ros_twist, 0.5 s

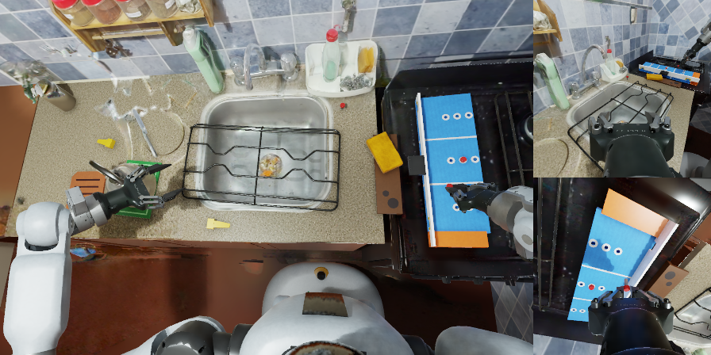R 358 -328 487, 43 19 -88, -40 92 0, 14. L 363 370 605, 51 -72 -47, -82 -57 0, 76. Camera 148 7 1363, 26 16 -95, 3 -99 -16

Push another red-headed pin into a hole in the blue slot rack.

right_twist: {linear: {x: -0.039, y: -0.039, z: -0.018}, angular: {x: -0.06, y: -0.16, z: 0.18}}
right_gripper: {position: 0.000}
left_twist: {linear: {x: 0.000, y: 0.000, z: 0.000}, angular: {x: 0.00, y: 0.00, z: 0.00}}
left_gripper: {position: 0.077}
